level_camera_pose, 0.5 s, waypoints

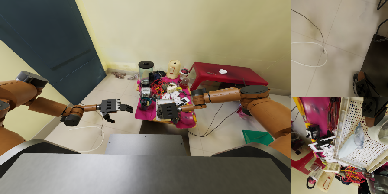R 190 709 419, 23 82 53, 87 8 -49, 54, tips -94 -73 150, -113 -136 151, -83 -147 151, -37 -90 42, -19 -109 34. L -252 684 372, 4 98 -17, 65 10 76, 148, tips -94 48 166, -180 204 116, -156 228 112, -37 90 39, -18 109 34. Base. Camera 763, 0 74 67, 100 0 0
R548677355523582553587508451054t500500500i500500500m500500500r500500500l500500500 L437671343504598483565510576148t500500500i500500500m500500500r500500500l500500500 B500500500

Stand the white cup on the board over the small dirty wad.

R548677354523581553587508451069t500503502i495493504m489486501 Lt500501500
